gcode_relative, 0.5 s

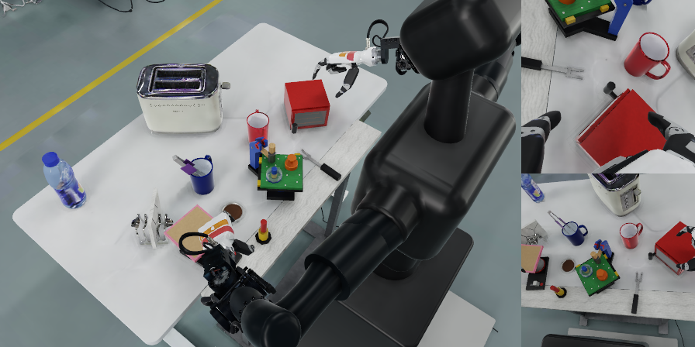R 404 -278 199, 19 64 -74, 97 1 26, 82, tips -15 80 203, -18 183 213, -23 117 143, -43 121 142, -62 127 142. L 288 267 169, -17 -56 -81, 93 -37 6, 78, tips 0 98 183, 5 199 188, 14 135 130, 34 139 128, 53 146 128. Camera -84 644 1135, 37 -46 -81, -78 -63 0

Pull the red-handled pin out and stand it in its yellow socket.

T1 G91 G1 X0.0 Y0.0 Z0.0 A0.0 B0.0 C0.0 S85.4
T2 G91 G1 X-1.1 Y10.1 Z4.7 A-2.0 B3.1 C4.9 S84.9
T2 M100 (index) -0.1 0.9 0.0
